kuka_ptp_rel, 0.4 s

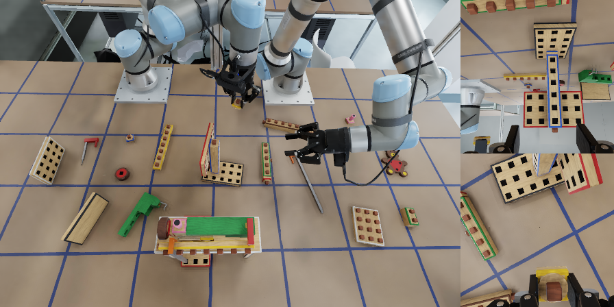R joints 129 -80 92 -102 -91 66, 348 84 255, -1 -1 -100, -45 -89 1, 31. L joints -65 -106 -100 -114 42 -32, 503 241 229, -16 -89 -43, 99 -17 -1, 59. Camera 869 24 809, -50 5 -87, 2 100 4

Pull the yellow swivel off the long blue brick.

R: PTP_REL {A1 1.28, A2 0.50, A3 2.37, A4 -2.74, A5 0.13, A6 3.73}
R: GRIP(0.0)
L: GRIP(58.7)
